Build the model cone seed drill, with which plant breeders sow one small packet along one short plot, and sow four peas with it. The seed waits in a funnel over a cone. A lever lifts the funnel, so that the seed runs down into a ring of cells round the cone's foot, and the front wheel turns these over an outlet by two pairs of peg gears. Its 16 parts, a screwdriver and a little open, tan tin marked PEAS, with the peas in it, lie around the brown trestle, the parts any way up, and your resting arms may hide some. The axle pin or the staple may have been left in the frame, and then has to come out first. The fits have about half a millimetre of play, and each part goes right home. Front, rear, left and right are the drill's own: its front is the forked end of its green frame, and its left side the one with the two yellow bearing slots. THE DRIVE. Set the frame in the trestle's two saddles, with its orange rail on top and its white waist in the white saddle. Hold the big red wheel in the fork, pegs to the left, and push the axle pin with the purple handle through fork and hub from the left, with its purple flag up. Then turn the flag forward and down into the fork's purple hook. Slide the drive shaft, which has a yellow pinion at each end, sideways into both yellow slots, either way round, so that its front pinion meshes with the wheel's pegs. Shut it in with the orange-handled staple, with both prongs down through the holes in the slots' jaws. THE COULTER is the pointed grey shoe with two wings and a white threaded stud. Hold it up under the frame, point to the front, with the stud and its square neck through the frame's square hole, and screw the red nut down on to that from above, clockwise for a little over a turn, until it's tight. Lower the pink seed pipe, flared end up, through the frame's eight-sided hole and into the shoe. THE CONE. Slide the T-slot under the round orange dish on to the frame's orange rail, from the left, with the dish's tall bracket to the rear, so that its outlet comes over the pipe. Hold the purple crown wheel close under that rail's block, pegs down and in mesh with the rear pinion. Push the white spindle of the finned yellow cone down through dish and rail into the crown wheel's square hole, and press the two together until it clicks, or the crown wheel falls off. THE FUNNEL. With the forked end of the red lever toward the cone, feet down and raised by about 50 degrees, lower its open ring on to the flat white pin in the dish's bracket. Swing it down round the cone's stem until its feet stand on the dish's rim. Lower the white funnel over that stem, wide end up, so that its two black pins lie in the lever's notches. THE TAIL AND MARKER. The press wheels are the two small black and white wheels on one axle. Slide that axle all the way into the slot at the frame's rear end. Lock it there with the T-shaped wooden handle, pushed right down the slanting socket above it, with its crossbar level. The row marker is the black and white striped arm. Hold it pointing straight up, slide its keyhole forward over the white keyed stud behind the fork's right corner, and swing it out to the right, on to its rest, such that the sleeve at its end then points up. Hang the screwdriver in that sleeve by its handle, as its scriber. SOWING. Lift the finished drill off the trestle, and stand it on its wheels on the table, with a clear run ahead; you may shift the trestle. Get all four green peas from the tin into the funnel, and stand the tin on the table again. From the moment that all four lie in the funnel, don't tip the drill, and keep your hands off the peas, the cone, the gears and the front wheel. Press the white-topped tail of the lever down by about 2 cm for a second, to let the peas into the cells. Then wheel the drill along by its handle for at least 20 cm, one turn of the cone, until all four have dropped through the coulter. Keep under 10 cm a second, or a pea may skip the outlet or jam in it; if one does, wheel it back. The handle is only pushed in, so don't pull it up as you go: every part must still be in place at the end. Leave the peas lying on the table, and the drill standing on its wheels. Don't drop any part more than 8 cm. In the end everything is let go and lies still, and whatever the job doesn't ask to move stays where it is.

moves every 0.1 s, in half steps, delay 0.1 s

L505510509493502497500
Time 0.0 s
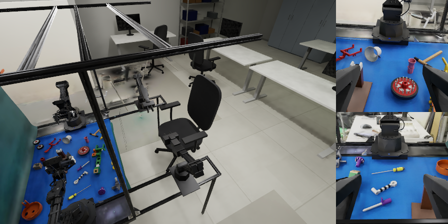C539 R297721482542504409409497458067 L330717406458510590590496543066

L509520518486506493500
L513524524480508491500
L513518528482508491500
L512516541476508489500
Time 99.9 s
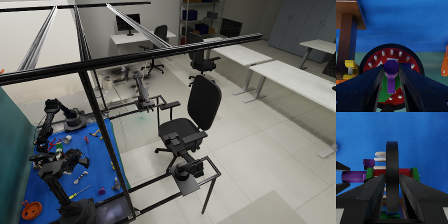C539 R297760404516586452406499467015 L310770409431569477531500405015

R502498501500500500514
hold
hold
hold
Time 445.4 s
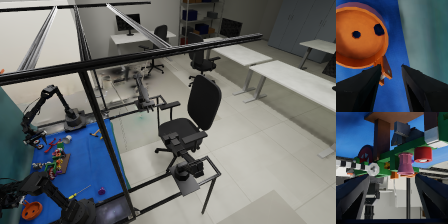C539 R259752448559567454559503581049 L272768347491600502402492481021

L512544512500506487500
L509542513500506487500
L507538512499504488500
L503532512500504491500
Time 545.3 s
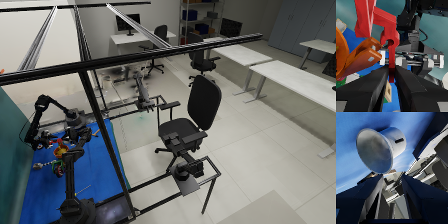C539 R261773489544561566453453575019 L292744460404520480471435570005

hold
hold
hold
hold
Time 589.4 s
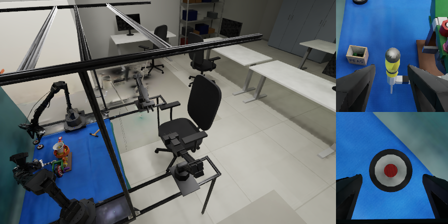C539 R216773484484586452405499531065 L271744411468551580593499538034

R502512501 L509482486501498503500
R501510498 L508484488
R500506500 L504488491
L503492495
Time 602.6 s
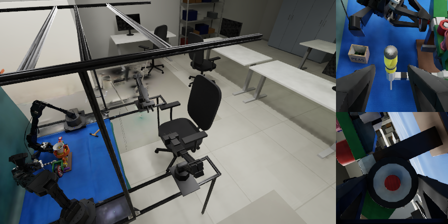C539 R276774462598519493485592536050 L272741408467551580592500538034

hold
hold
hold
R501500498500500500517
R501500498500500500517
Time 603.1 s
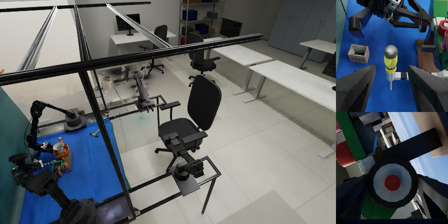C539 R276774462598519493485592536051 L272741408467551580592500538034

R501500498500500500514
hold
R501502503
hold
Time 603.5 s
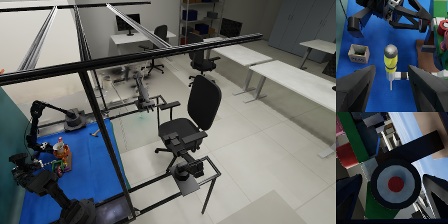C539 R276774461598519492485592536065 L272741408467551580592500538034

hold
R490498506
R479494508
R480492504
R477492502498504499500
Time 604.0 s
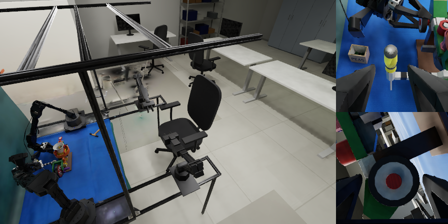C539 R276774462598519494484592536065 L272741408467551580592500538034

R475492501
R473490501
R478492501
R480492500
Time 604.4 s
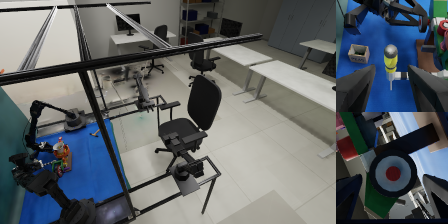C539 R273773462598519493485592536065 L272741408467551580592500538034

R480494500
R477494498
R477494498
R483498499
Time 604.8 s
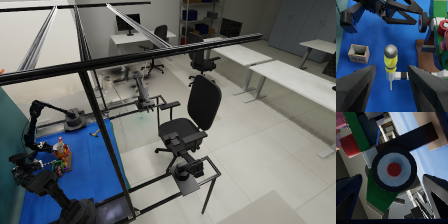C539 R270772462598519493485592536065 L272741408467551580592500538034

R489500499
R491498500
R493498501
R493498501
R494498499
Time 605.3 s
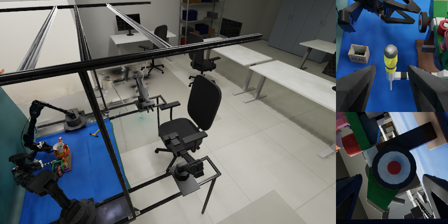C539 R269772462598519492485592536065 L272741408467551580592500538034

R496498500
hold
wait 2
R496482505489500506500 L501472507499502511500
R490462511477500511500 L501442512501502522500
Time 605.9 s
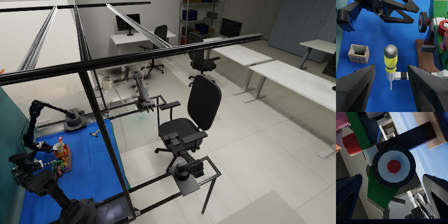C539 R269772462598519492485592536065 L272741408467550580592501538034

R493440519466498517500 L510402520505506531500
R499428526459496521500 L518378528508510535500
R508434526463494518495 L522382528509512533500
R512446526468492516495 L524398524508512526500
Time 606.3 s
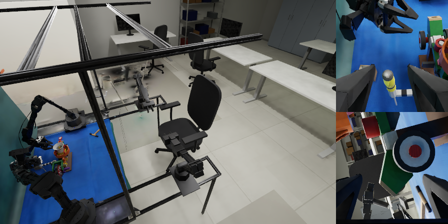C539 R268763465596526489476595517065 L275726411462543582592513536034

R512454526472492513500 L526408524507514523500
R509470518482494509500 L516438517504510515500
R514474518482494509500 L523440517503512512500
R517472521478492509500 L531434519504514511500
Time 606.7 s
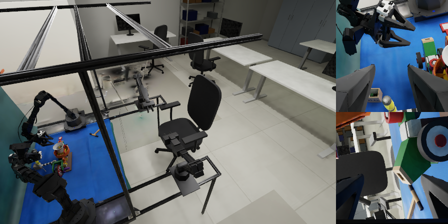C539 R269757469594532489469595503061 L279713414463536586592523530034

R519464525474490512500 L542420524506518511500
R516476517482492509500 L529442518504514511500
R523480517483490508494 L536448517501516507500
R526478521479488508494 L547448518498520504500
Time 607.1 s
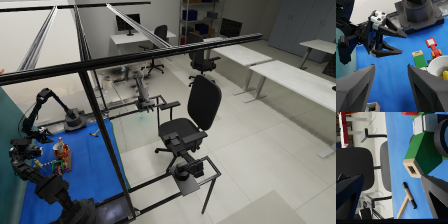C539 R270752472593536489463592490060 L285704416469533589594527523034

R530474525475484510500 L559436521498524504500
R525480518483488508500 L542452518501518503500
R527482522481486509500 L549460514494520499500
R534478527473480510500 L558460512487524494500
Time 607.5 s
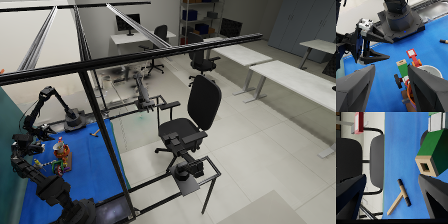C539 R274749475592539491460589477056 L294696419480534592595528511034

R531480523476482509500 L551466509488520497500
R537482529476480509495 L545482503483518494500
R542482533473476510495 L542494500476516486500
R547482536469470510495 L537508496469512481500
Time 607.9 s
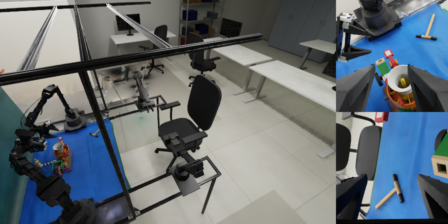C539 R278745480590544495458581459053 L303692419493543590597523497034

R549486536469468510500 L528522493467508480500
R549488536470466508500 L516536490466502479500
R548492538472466509500 L509542491466500479500
R548494538472464507494 L502546490466496479500
